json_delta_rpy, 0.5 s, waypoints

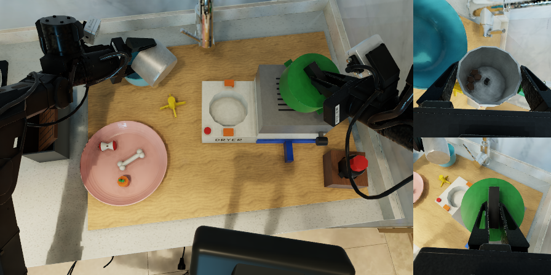R 481 -120 238, 64 57 -52, 67 -75 1, 14. L 555 224 127, 58 -70 -41, 13 -41 90, 84. Camera 208 44 702, 30 4 -95, 13 -99 0

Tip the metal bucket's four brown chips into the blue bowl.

{"right": {"position": {"x": -0.1, "y": -0.1, "z": -0.1}, "rotation": {"roll": 0.0, "pitch": 0.1, "yaw": 0.0}, "grip": 0.00}, "left": {"position": {"x": 11.9, "y": 14.0, "z": 2.8}, "rotation": {"roll": -15.1, "pitch": 15.2, "yaw": -1.3}, "grip": 0.45}}
